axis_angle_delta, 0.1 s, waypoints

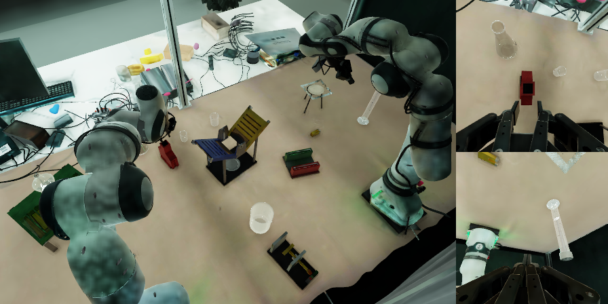R 445 -624 300, -62 -37 -69, 49 -87 3, 0. L 633 236 213, 25 -10 -96, 18 -97 15, 35. Camera -189 381 1154, 52 -29 -80, -49 -87 0

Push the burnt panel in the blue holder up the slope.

right position: -0.2 3.8 0.4; rotation: 0.45 0.40 -0.80 2.1
left position: -1.5 -0.2 2.8; rotation: -0.96 -0.12 -0.27 6.5; gripper: 3.4
